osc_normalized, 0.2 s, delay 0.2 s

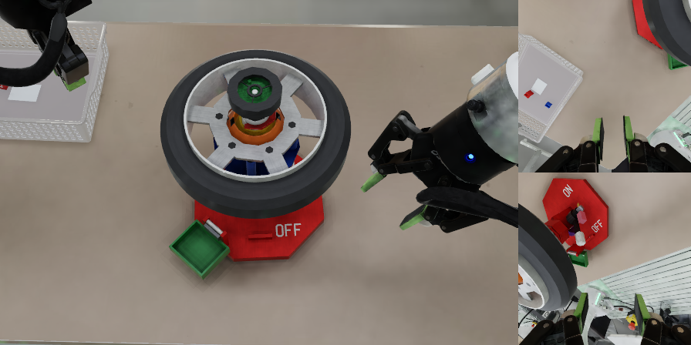R 283 -146 240, -5 46 -89, -63 -70 -33, 54. L 428 235 286, 1 0 -100, -78 -62 0, 23. Camera -13 -8 861, 47 2 -88, 2 -100 -1

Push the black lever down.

[0.095, 0.074, -0.210, 0.307, 0.031, -0.012, 0.30, 0.000, 0.000, 0.000, 0.000, 0.000, 0.000, 0.44]
